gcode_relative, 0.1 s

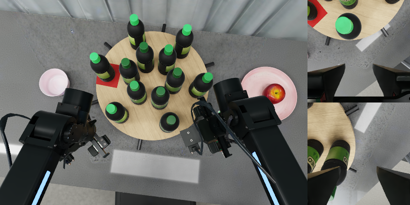R 341 -139 233, -11 25 -96, -93 -36 1, 58. L 340 182 237, 3 -2 -100, -77 -64 -1, 57. Camera 314 1 853, 18 1 -98, 0 -100 -1

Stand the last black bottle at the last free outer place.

T1 G91 G1 X0.0 Y0.0 Z0.0 A0.0 B0.0 C0.0 S58.3
T2 G91 G1 X0.0 Y0.0 Z0.0 A0.0 B0.0 C0.0 S58.3
